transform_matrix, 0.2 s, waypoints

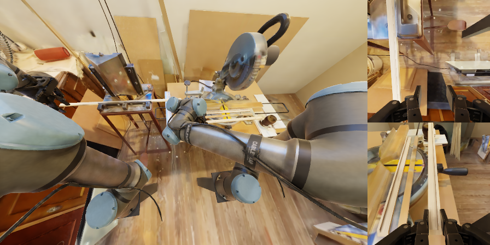R 397 -218 138, 0 -73 -68, -100 0 0, 22. L 489 596 249, -1 -6 -100, -100 0 1, 46. Camera 79 6 753, 46 -10 -88, -11 -99 6
right matrix: -0.001 -1.000 -0.002 0.397 -0.682 0.002 -0.731 -0.218 0.731 0.001 -0.682 0.138; gripper: 0.022
left matrix: 0.001 -1.000 -0.005 0.489 -0.998 -0.001 -0.056 0.596 0.056 0.005 -0.998 0.249; gripper: 0.046

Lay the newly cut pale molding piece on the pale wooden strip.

right matrix: 0.003 -1.000 0.005 0.452 -0.702 -0.005 -0.712 -0.218 0.712 -0.001 -0.702 0.137; gripper: 0.000
left matrix: 0.001 -1.000 -0.006 0.489 -0.998 -0.001 -0.056 0.596 0.056 0.006 -0.998 0.249
